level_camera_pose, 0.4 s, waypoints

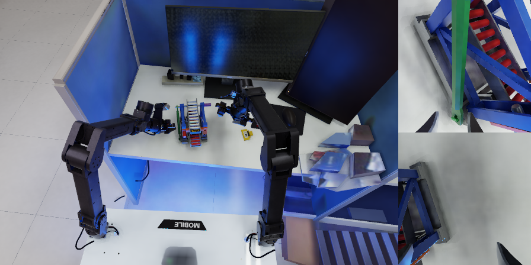R 142 816 622, -30 91 30, 91 37 -20, 65. L -99 871 605, 64 68 36, 77 -53 -36, 22. Camera 946, 2 83 56, 100 -3 0
R536704406470591530591537480065 L475718401564568536577447464022

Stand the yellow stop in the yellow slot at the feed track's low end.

R550713406485597517563523425076 L476717401565567535576447462023
